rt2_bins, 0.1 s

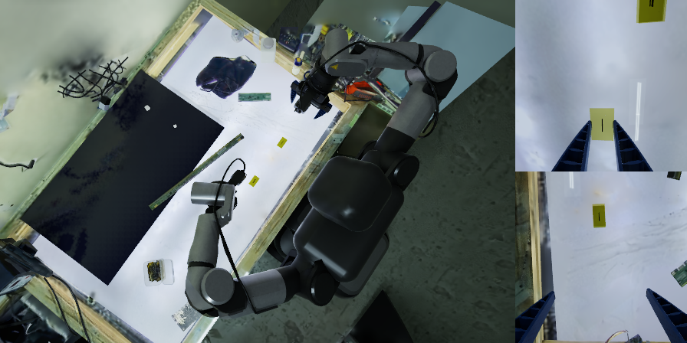R 301 -278 130, 0 30 -95, 100 0 0, 101. L 351 170 45, 2 -3 -100, -100 4 -2, 23. Camera 225 126 1114, 8 -11 -99, -81 -59 0

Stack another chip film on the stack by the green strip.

0 128 128 128 128 128 128 0 120 106 126 128 128 131 211
